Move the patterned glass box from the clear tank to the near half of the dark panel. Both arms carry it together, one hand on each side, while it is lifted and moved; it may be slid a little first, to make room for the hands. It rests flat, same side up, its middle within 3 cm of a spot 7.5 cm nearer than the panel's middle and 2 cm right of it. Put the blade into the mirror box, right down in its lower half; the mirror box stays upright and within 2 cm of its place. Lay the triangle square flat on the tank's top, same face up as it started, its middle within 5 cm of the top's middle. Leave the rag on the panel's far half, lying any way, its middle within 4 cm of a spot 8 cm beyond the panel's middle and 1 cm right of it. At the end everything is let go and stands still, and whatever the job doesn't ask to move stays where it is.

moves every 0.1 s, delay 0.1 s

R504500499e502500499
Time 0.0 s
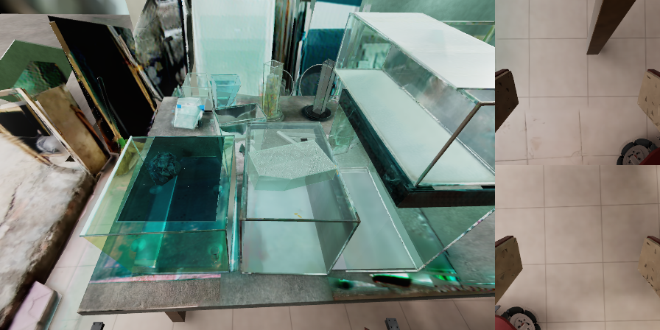C544 R601715291500590543600501498074e606634188 L397718288501591542600499500075e391634188 E500544

R516502492498501499500e509498497
R533500486497503499500e518496494
R550497481496504499500e526493491
R565491478495505499500e534489489
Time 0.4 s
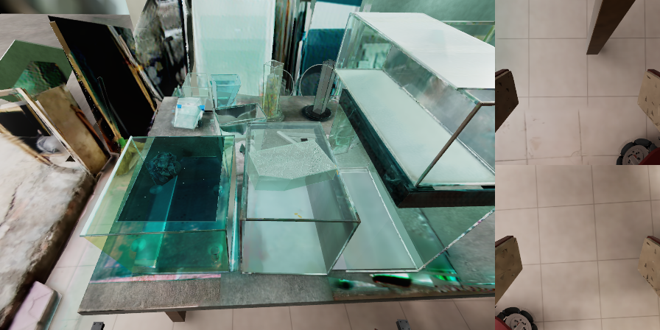C544 R614713287503591541600500493074e612632186 L397718288501591542600499500075e391634188 E500544

R577483476496506498500e542485487
R585473475497506498500e548479485
R590460476497505498500e553472485
R590446481499504497500e556465487
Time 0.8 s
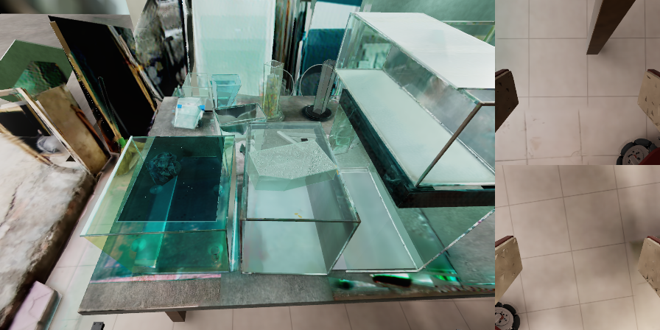C544 R650701278508592537599498483074e631623181 L397718288501591542600499500075e391634188 E500544

R586431487501502497500e558458488
R577416494502499497500e558450492
R564402503503495496500e557442497
R546392512503490496500e554435503
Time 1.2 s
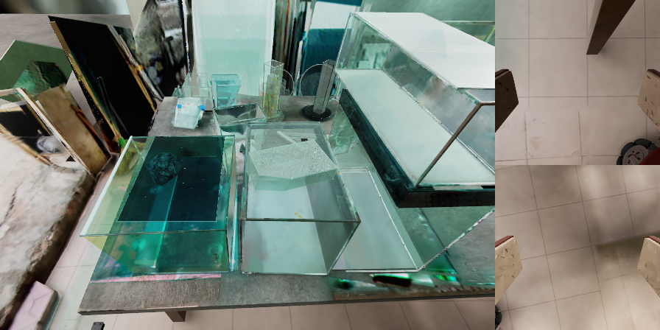C544 R682665277512590542598495483074e654603179 L397718289501591542600499500075e391634189 E500544

R525385520503486496500e550429510
R501382527503481495500e543425517
R476384530502476495500e535422525
R452390529500472496500e527422532
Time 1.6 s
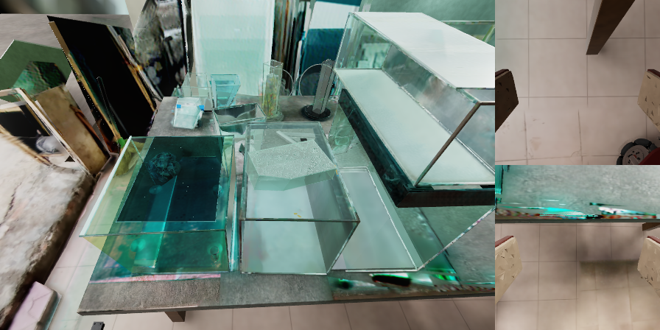C544 R684615288505587549599489509074e672573185 L397718289501591542600499500075e391634188 E500544

R431401525498469496500e519423540
R415415518496466495500e509426546
R403430507493463495500e501431551
R398444495491462495500e493436554
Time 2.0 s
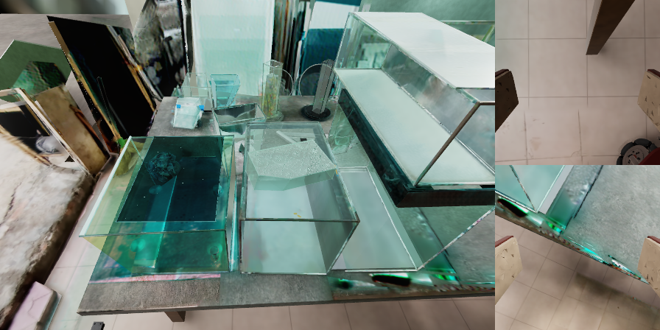C544 R649576296487589544581485556074e677543203 L397718288501591542600499500075e391634188 E500544

R399456483489462495500e485444555
R405467472488462495500e479452555
R415476464487463496500e475460553
R427483459487466496500e473468549
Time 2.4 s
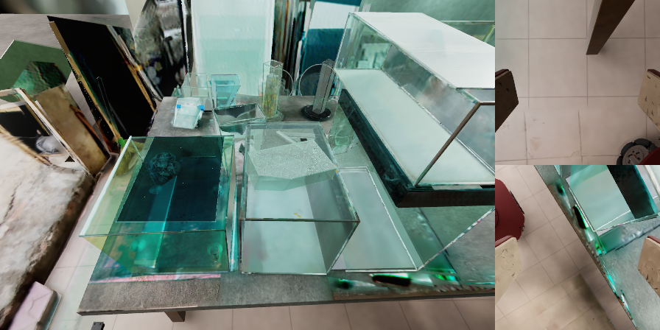C544 R608560285475595518538493592074e670522225 L397718288501591542600499500075e391634188 E500544

R440488457487468495500e472474545
R453491459488472496500e472480539
R465492463490476497500e475486532
R476494469492481497500e479490525
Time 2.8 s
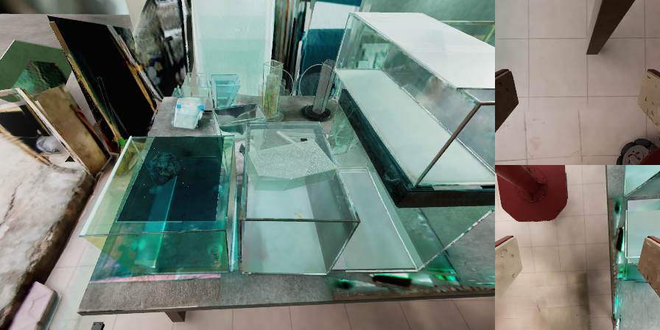C544 R587555268478597492497508600074e660513241 L397718288501591542600499500075e391634188 E500544

R484497478494486497500e484493518
R492499488496492498500e490496511
R498500495498497499500e496499504
hold
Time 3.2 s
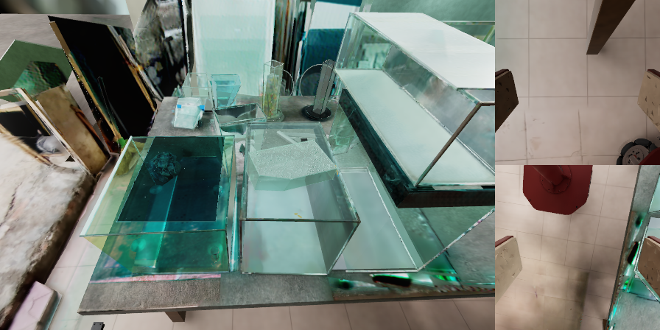C544 R582554261481597484484513598074e655510247 L397718288501591542600499500075e391634188 E500544

hold
R502501500
R502501500
hold
hold
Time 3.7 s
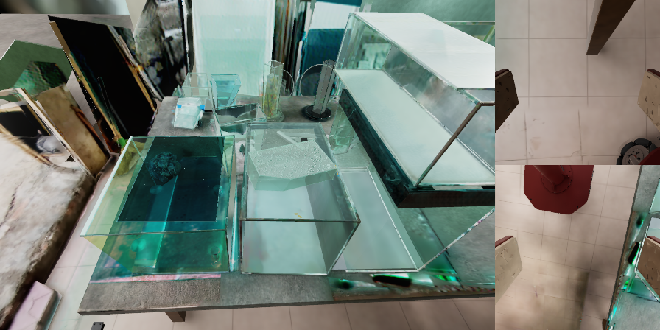C544 R582554261482597484483513598074e655510247 L397718288501591542600499500075e390633187 E500544

L496488493
L492476486
L487465479
L483458475
L478455479499504500500
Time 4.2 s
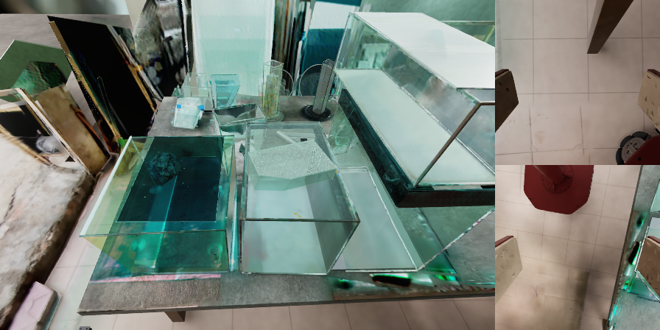C544 R582554261482597484483513598074e655510247 L393703281501590543600499500075e384630181 E500544

L474454484499507500500
L469455492500510500500
L467457496499512500500
L465456500499513501500
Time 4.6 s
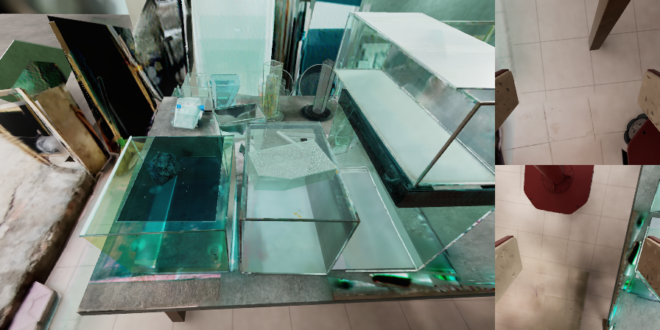C544 R582554261482597484483513598074e655510247 L380684276507591540599498485074e368623177 E500544

L465455502499513501500
L469454507499513501500
L472453511499514502500
L477453518499514507500
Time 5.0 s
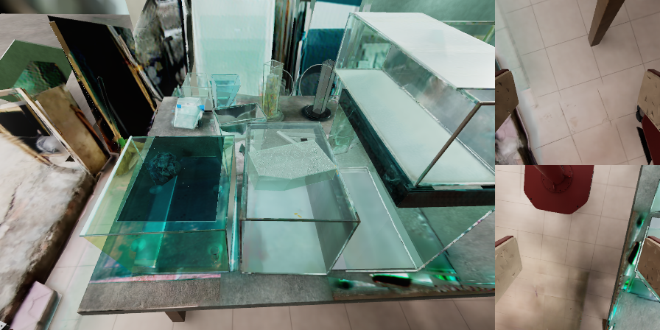C544 R582554261482597484483513598074e655510247 L367665279514592537594500465074e348612184 E500544

L482452523498514512500
L486451528498514513500
L488451531499514513500
L491451531499514513500
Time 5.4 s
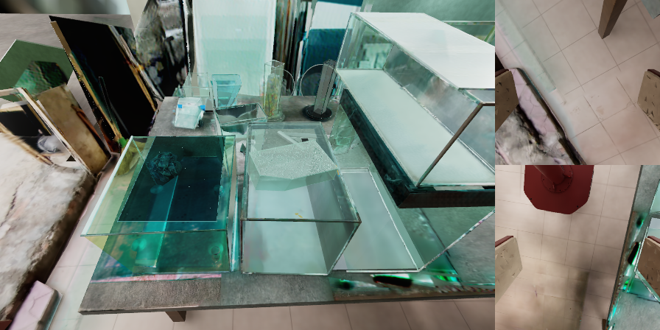C544 R582554261482597484483513598074e655510247 L361645290504595532583514446074e337603204 E500544

L493450530498514513500
L500449527500514508500
L508448525501514503500
L518449520502514497500
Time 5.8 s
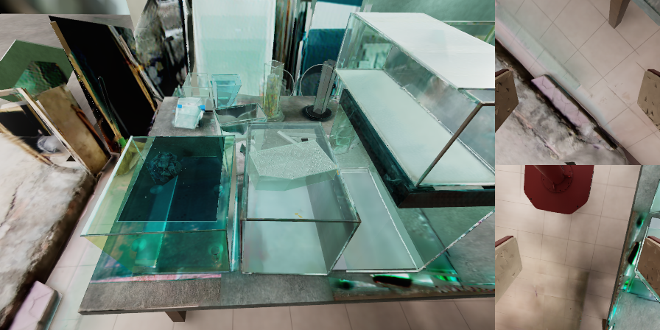C544 R582554261482597484483513598074e655510247 L361625301499595530567523430074e334596226 E500544

L526450516502514493500
L529452513502514491500
L530452512503513491500
L525460510502511493500
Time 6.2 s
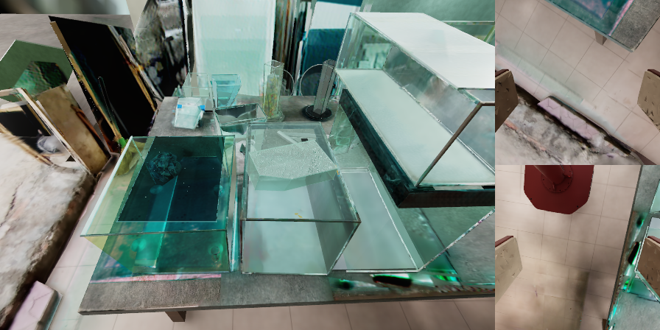C544 R582554261482597484483513598074e655510247 L373605306517594531554518418074e337590241 E500544

L521467509502509494500
L511482505501505497500
L503495501
hold
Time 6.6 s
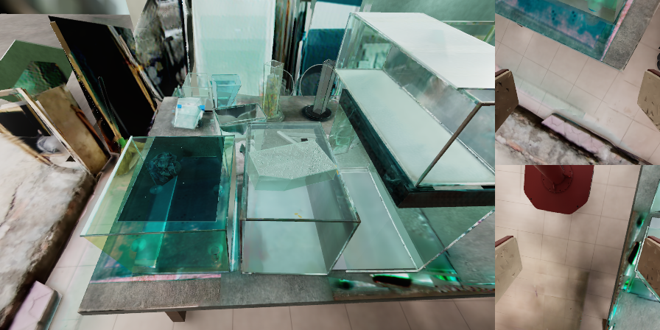C544 R582554261482597484483513598074e655510247 L378596309524592531548517414074e339586250 E500544

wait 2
L506499503500500499500e502500503
L523497511501502497500e507498511
L546494521501505494500e515495522
L569489528501507491500e523490533
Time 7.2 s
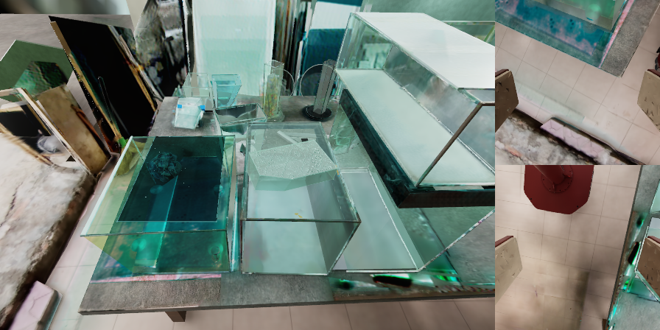C544 R582554261482597484483513598074e655510247 L387595313529591531546515412074e343584255 E500544

L589484530502508490500e530484540
L604479527501509489500e538478545
L616475520500510489500e545470547
L623474511500510491500e552462545
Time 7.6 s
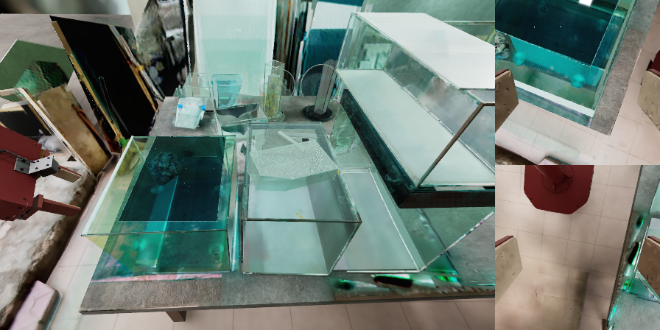C544 R582554261482597484483513598074e655510247 L430587324547584526537509407074e359575272 E500544

L625475501500509493500e557456541
L622478491499507495500e561451534
L614484483499506497500e562449526
L603490479500505499500e561449517
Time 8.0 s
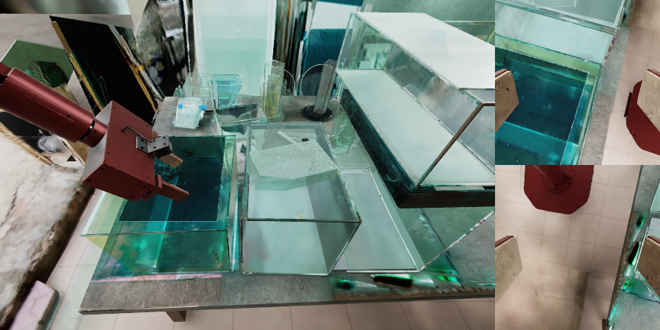C544 R582554261482597484484513598074e655510247 L481579321556581520528504404074e382557285 E500544

L590496477501503500500e559451508
L576501479e554456501
L562504482502500501500e548463496
L547505486503500502500e540470494
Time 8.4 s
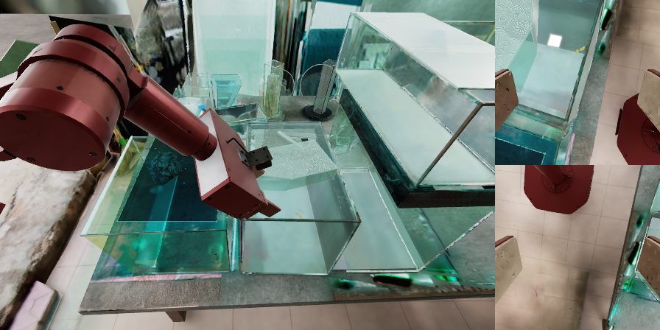C544 R582554261482597484483513598074e655510247 L514579313556581519526505404074e404539288 E500544

L533505491503500501500e529479494
L518503496e516488496
L506501498e506495498
hold
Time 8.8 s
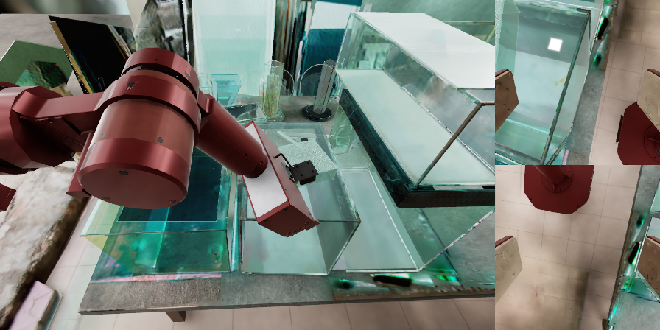C544 R582554261482597484483513598074e655510247 L523581310555580521526508404074e413532287 E500544

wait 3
B504503501
B508506501
B512509501
B514511500
B515512500
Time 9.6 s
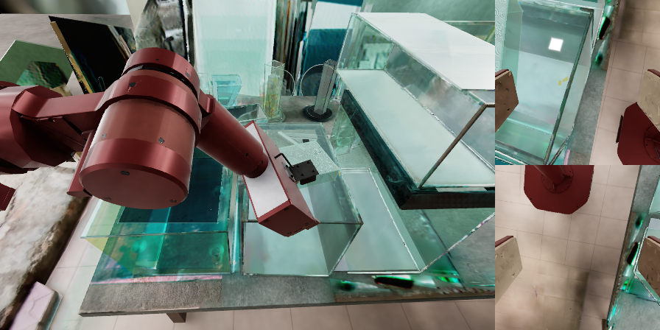C544 R582554262482597484483513598074e654510248 L523581311555580522526508404074e412532287 E500544

B515512500
B515512500
B515512500
B515513500
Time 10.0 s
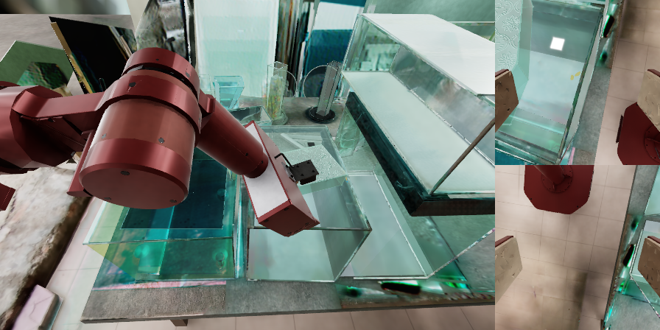C544 R580554263482597483483513598074e653510249 L521581311555580522527508404074e411532287 E500544

B515513500
B515513500
B516512500
B516512500
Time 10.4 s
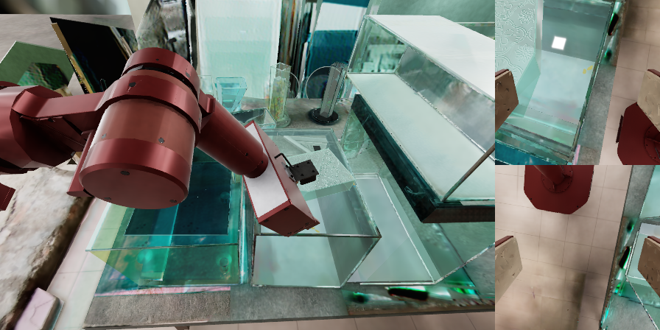C544 R580554262482597483483513598074e653510248 L521581310555580522527508404074e411532286 E500544

B516512500
B515512500
B515512500
B515512500
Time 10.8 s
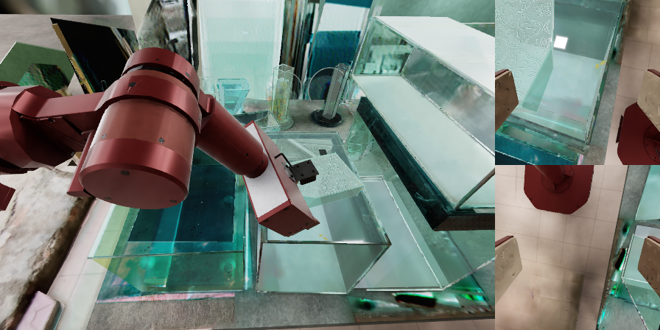C544 R582555263482597483483513598074e655511249 L523582311555580522527508404074e413533287 E500544

B515512500
B515513500
B515513500
B515513500
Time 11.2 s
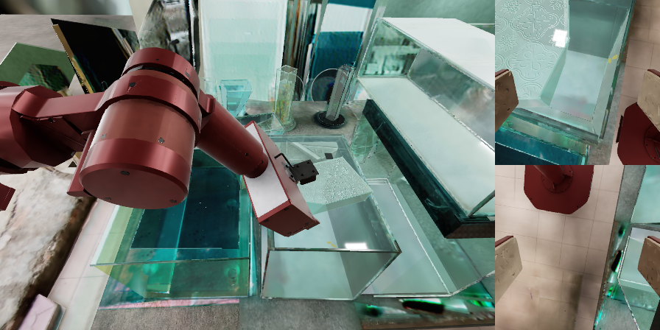C544 R582556263482597483483513598074e655513249 L523583312555580522527508404074e413535287 E500544

B515512500
B515512500
B515512500
B515512500
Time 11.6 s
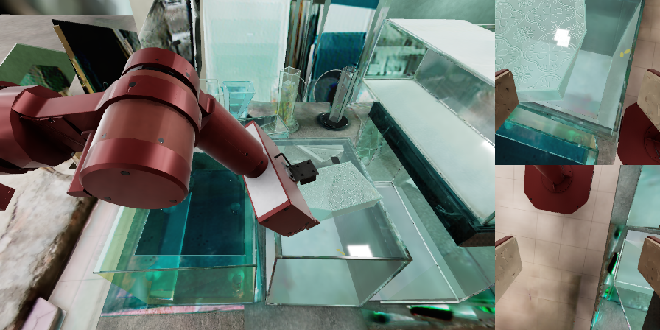C544 R579554262482597484484513598074e652510247 L521581311555580521526508404074e410532288 E500544

B515512500
B516512500
B516512500
B516513500
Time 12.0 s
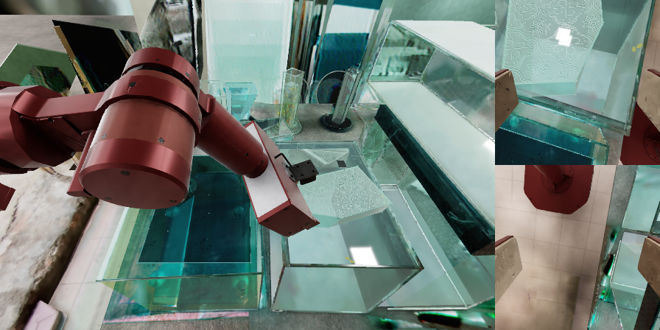C543 R582554265482597483483513598074e654510251 L522581313555580522527508404074e412532289 E500544

B515513500
B515513501
B515512500
B515512500
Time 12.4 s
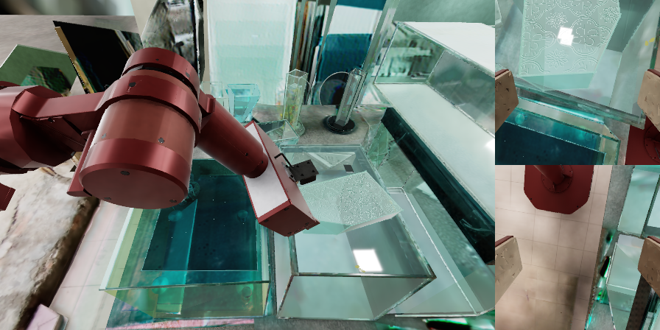C544 R581554264482597483483513598074e654510250 L522581313555580522527508404074e412532289 E500544

B515512500
B515512500
B511509500
B508506500
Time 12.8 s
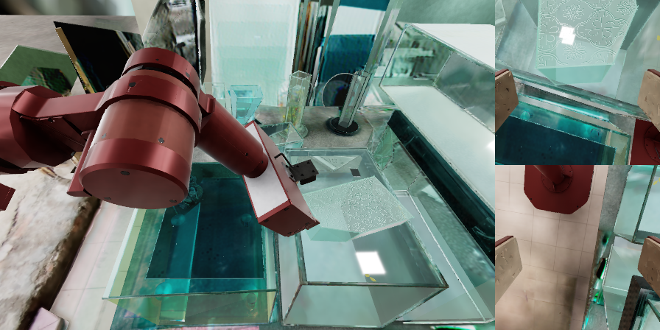C544 R583553264482597483483513598074e656510249 L524580312555580522527508404074e414531287 E500544

B504503500
hold
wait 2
R496503509e497499504
R488510531503500500500e488497513
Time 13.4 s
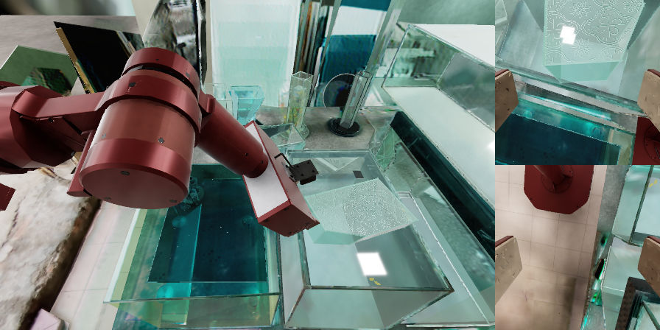C544 R582558265482597483482514597074e653514252 L523585313555580522527508404074e413536288 E500544

R480521558508499498500e477495524
R477533578511497495500e466495533
R480541589514495492500e460496536
R486544591516494489500e457499535
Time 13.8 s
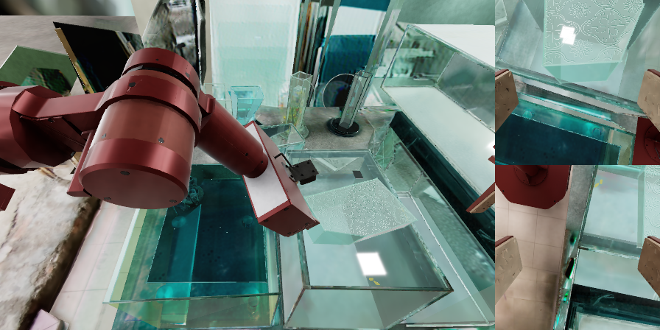C544 R573570296488599498478499598074e642512263 L523585313555580522527508404074e413536288 E500544

R493541583515493487500e459502531
R498533566512492488500e466503524
R500520540507494492500e479502514
R500507515503498497500e492501505
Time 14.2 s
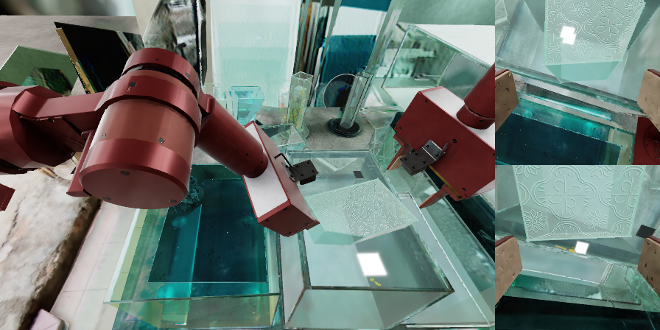C544 R571584324503599516467486594074e629512272 L523585313555580522527508404074e413536288 E500544

R499501502
hold
hold
hold
R506503501500500500493 L501502500500500501481
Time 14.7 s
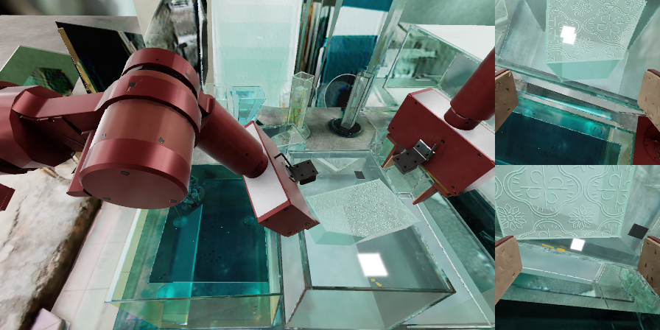C544 R571584325503599516467486593074e628513273 L523585313555580522527508404074e413536288 E500544

R511506502500500500493 L503504499500500501481
R510505502 L503504498500500500493
R510505502500500500490 L502504499500500500479
R512506502500500500491 L502505500500500500480
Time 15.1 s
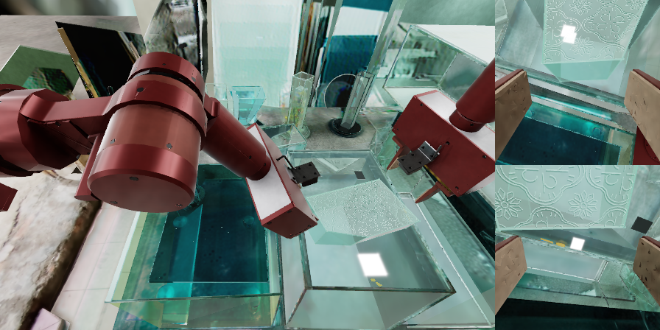C544 R575586326503599517467485593062e630514272 L524586313555581522528508404044e414536288 E500544

R511506502 L502505499500500500493
R509508502500500500494 L502505499500500500478
R508511502500500500494 L501505499500500500479
R507511501 L501504499500500500492
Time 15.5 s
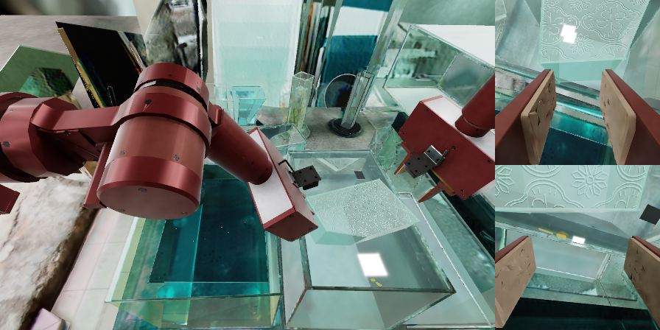C544 R579590327503599517468485593055e633516272 L524588312555581522528508404021e414537288 E500544

R504511501 L502507499500500500491e501497499
R502513501 L502509500501500500492e501498500
R501513500 L501508500
R500511499 L501511500
